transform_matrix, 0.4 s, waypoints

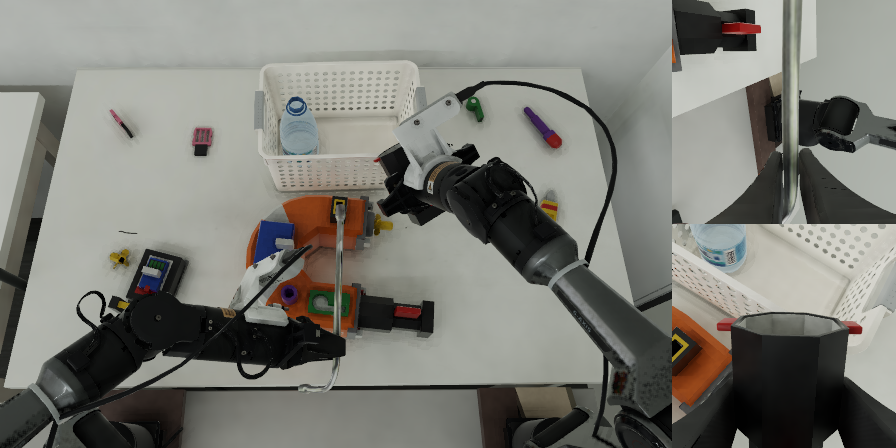R 354 -109 188, 55 20 -81, 50 -85 14, 50. L 114 3 198, -1 -85 -53, -5 -53 85, 8. Camera 2 5 856, 39 -1 -92, -1 -100 1
right matrix: 0.662 0.504 0.555 0.354 0.482 -0.853 0.200 -0.109 0.574 0.135 -0.808 0.188; gripper: 0.050
left matrix: 0.999 -0.053 -0.008 0.114 -0.035 -0.529 -0.848 0.003 0.041 0.847 -0.530 0.198; gripper: 0.008

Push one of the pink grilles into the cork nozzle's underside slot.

right matrix: 0.793 0.384 0.472 0.380 0.193 -0.894 0.404 -0.068 0.577 -0.229 -0.784 0.217; gripper: 0.036
left matrix: 1.000 -0.006 -0.019 0.119 -0.019 -0.515 -0.857 -0.005 -0.005 0.857 -0.515 0.197; gripper: 0.000
